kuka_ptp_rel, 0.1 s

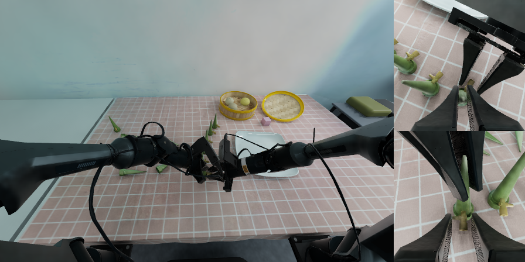R joints 29 104 -35 -70 -39 31, 243 -14 33, 16 76 -63, 98 -22 -2, 23. L joints -38 92 -45 -62 22 86, 252 13 75, 21 -57 -79, -94 -34 0, 9. Camera 10 49 515, 69 -3 -72, -4 -100 0

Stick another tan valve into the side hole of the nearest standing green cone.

R: PTP_REL {A1 -0.26, A2 -0.39, A3 0.27, A4 -0.51, A5 -0.06, A6 0.32}
R: GRIP(23.5)
L: PTP_REL {A1 0.09, A2 -0.06, A3 -0.07, A4 -0.27, A5 -0.14, A6 0.35}
L: GRIP(29.7)
